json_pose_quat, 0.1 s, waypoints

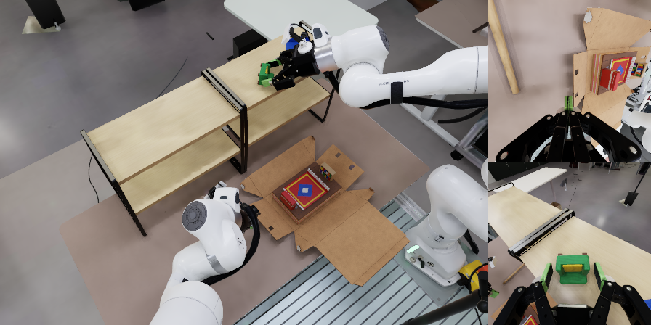R 633 -151 367, 66 58 -48, 66 -75 0, 78. L 358 107 97, 2 -50 -87, 3 -86 50, 0. Camera 9 392 1150, 44 -32 -84, -60 -80 0
{"right": {"position": [0.633, -0.151, 0.367], "rotation": [0.182, -0.804, -0.304, -0.477], "gripper": 0.078}, "left": {"position": [0.358, 0.107, 0.097], "rotation": [0.259, 0.966, 0.018, 0.007], "gripper": 0.000}}

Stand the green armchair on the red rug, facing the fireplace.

{"right": {"position": [0.633, -0.152, 0.367], "rotation": [0.182, -0.805, -0.306, -0.475], "gripper": 0.024}, "left": {"rotation": [0.260, 0.966, 0.015, 0.004]}}
